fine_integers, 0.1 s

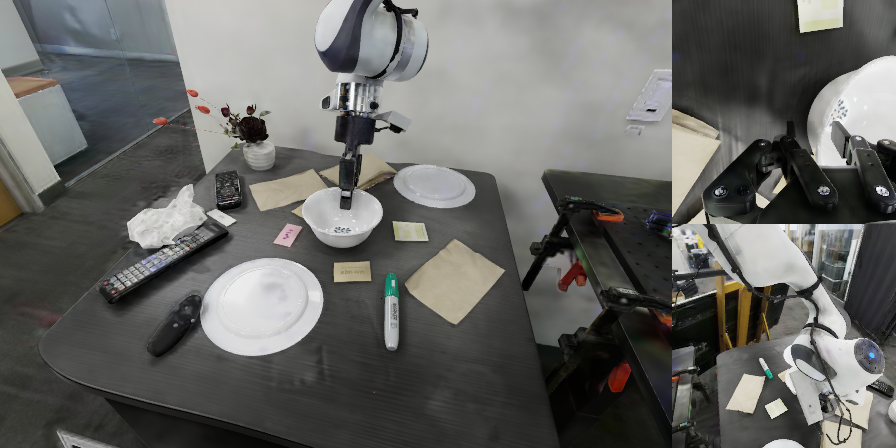R 588 -123 40, -1 42 -91, -1 91 42, 42. Camera 503 438 441, 15 -76 -63, -98 -20 2
58834,-12280,4023,239,-30587,-6701,4192

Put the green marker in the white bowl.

58749,-13354,6792,111,-30595,-6670,4217
